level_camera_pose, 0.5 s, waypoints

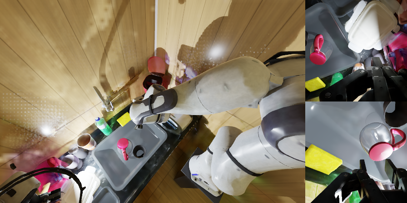R -106 673 317, -40 91 -12, 3 -11 -99, 36. L -350 516 -25, -7 98 20, -94 0 -35, 0. Camera 921, 0 79 61, 100 0 0
R473668329460591488503489401036 L413629244493598520406500465000

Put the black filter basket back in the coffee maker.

R475692310463589474513477404036 L412629244493598519406500465000
